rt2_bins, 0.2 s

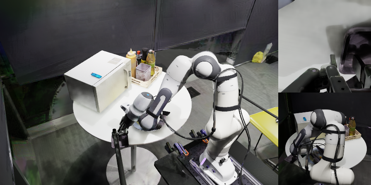R 416 414 23, 19 46 -87, -92 40 1, 30. Camera -372 732 1031, 67 -39 -63, -50 -86 0

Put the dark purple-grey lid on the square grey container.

0 128 128 128 128 128 128 255
